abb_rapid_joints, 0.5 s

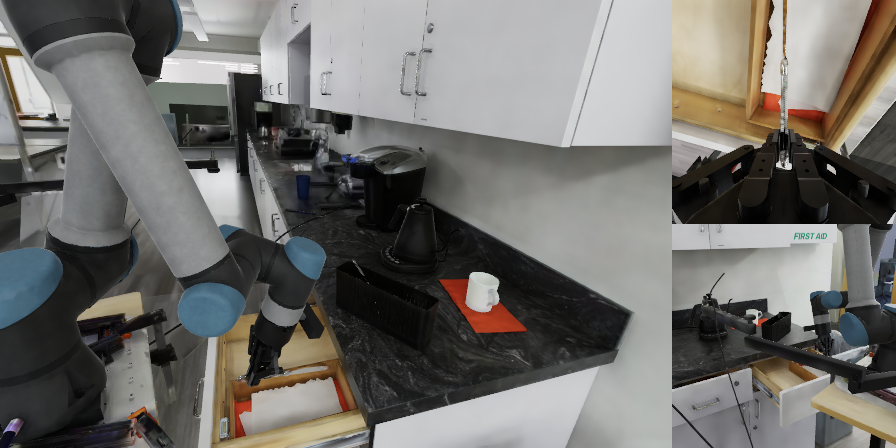R joints -213 -71 139 -138 -93 -30, 309 -53 -14, -33 15 -93, -6 -99 -14, 9. Camera 159 -553 509, 52 78 -36, 84 -54 4
MoveAbsJ [-212.7,-70.8,139.4,-137.9,-92.7,-30.1], vmax, fine, tool0;
g_MoveTo 9.4;

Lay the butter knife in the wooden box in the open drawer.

MoveAbsJ [-215.4,-46.7,151.8,-193.1,-90.2,-35.8], vmax, fine, tool0;
g_MoveTo 0.1;
